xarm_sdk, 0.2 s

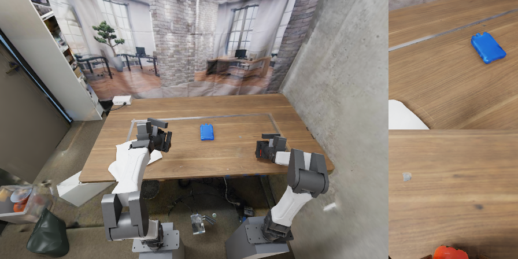R 410 -356 13, 76 -1 -65, -3 -100 -2, 60. L 394 212 183, 71 -35 -61, -43 -90 1, 60. Camera -113 77 861, 66 -3 -75, -6 -100 -2
right.set_servo_cartesian([410.4, -355.5, 13.4, -178.1, -49.6, -3.1])
right.set_gripper_position(689)
left.set_servo_cartesian([394.1, 212.3, 182.9, 178.6, -52.2, -24.7])
left.set_gripper_position(686)

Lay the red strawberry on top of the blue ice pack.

right.set_servo_cartesian([416.3, -354.5, 20.0, -178.3, -51.0, -2.4])
right.set_gripper_position(688)
left.set_servo_cartesian([394.1, 212.1, 182.9, 178.6, -52.2, -24.7])
left.set_gripper_position(706)
